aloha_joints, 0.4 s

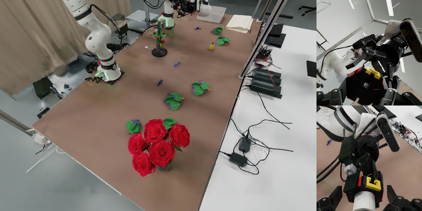R joints 19 -19 39 -130 9 155 -3, 319 12 437, 44 49 -75, 82 -56 11, 82. L joints -4 20 -30 -118 -92 81 81, 313 7 440, -57 -76 33, -32 57 76, 59. Camera 859 -1159 866, -32 51 -80, 86 50 -3
[-0.078, 0.351, -0.530, -2.058, -1.604, 1.407, 1.412, 0.67, 0.336, -0.334, 0.684, -2.267, 0.148, 2.713, -0.044, 0.93]

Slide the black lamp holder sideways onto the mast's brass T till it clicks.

[-0.078, 0.349, -0.529, -2.059, -1.602, 1.407, 1.414, 0.22, 0.332, -0.338, 0.689, -2.264, 0.137, 2.705, -0.039, 0.44]
